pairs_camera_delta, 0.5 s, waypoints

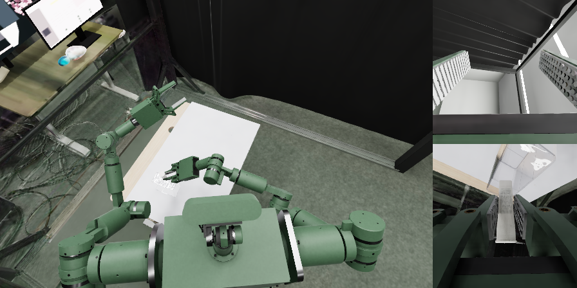R -245 158 1211, -73 28 63, 5 93 -36, 21. L -147 -219 1012, 82 -57 3, -38 -58 -72, 84. Camera 1265, -2 -54 -84

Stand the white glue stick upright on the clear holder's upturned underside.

R: position x=-3 y=+4 z=+2 rotation rx=-5.8 ry=+1.6 rz=+6.0 grip=-11 | L: position x=+0 y=+0 z=+0 grip=+1
